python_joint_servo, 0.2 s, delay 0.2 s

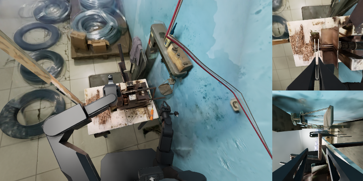R joints -10 -4 -10 -112 -80 -39 9, 616 -254 92, 98 -10 -15, -15 -2 -99, 49. L joints 96 -29 -89 92 88 67 -82, 646 147 241, 28 1 -96, 6 -100 1, 7. Torso joints 140. Base. Camera 298 116 982, 44 -16 -88, -10 -99 12
right.servo_j([-0.179, -0.070, -0.173, -1.948, -1.392, -0.683, 0.157])
right.gripper.move(0.049)
left.servo_j([1.676, -0.506, -1.555, 1.613, 1.539, 1.167, -1.433])
left.gripper.move(0.007)
torso.move(0.140)
base.move(0.000, 0.000, 0.000)

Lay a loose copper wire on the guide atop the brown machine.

right.gripper.move(0.050)
left.servo_j([1.706, -0.440, -1.613, 1.544, 1.657, 1.191, -1.320])
left.gripper.move(0.003)
base.move(0.000, 0.000, -0.002)
